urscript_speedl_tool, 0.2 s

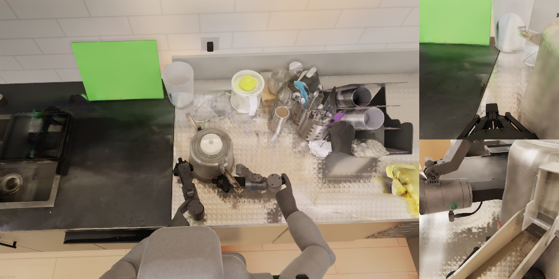R 1 1174 428, -98 18 11, 12 0 99, 0. L -146 1171 529, -30 16 94, 95 0 31, 0. Camera 1222, -1 88 47, 100 1 0

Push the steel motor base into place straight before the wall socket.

speedl(in_tool([0.019, 0.020, 0.002, -0.04, 0.02, 0.00]), a=5) # right
rq_move(255) # right
speedl(in_tool([0.008, 0.020, -0.007, -0.04, 0.01, -0.04]), a=5) # left
rq_move(255) # left
